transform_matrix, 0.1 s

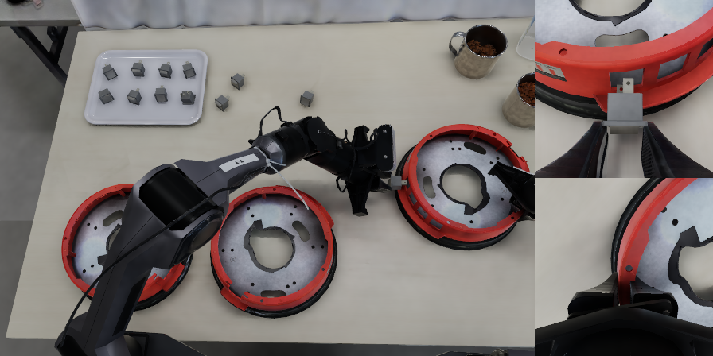R 281 -376 57, -3 0 -100, 63 77 -2, 9. L 331 -144 55, 1 -68 -73, -100 3 -4, 24. Camera 0 1 853, 38 8 -92, 6 -100 -7
right matrix: -0.773 0.634 -0.030 0.281 0.634 0.773 -0.003 -0.376 0.021 -0.021 -1.000 0.057; gripper: 0.009
left matrix: -0.051 -0.999 0.007 0.331 -0.731 0.033 -0.681 -0.144 0.680 -0.040 -0.732 0.055; gripper: 0.024

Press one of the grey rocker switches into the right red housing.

right matrix: -0.767 0.640 -0.030 0.282 0.641 0.768 -0.003 -0.374 0.021 -0.021 -1.000 0.051; gripper: 0.002
left matrix: -0.053 -0.999 0.003 0.331 -0.729 0.037 -0.684 -0.149 0.683 -0.038 -0.730 0.056; gripper: 0.017
